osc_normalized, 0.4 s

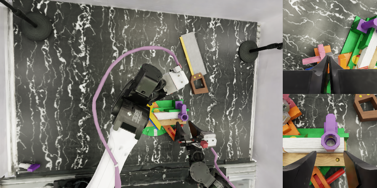R 298 -116 110, 90 5 -44, 5 -100 0, 50. L 445 13 149, 21 -72 -66, -88 -43 19, 0. Camera 458 179 723, -6 -18 -98, 2 -98 18

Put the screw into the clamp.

[-0.003, -0.005, -0.002, -0.004, 0.001, -0.005, -0.09, 0.001, 0.061, 0.019, 0.023, 0.011, 0.066, 1.00]
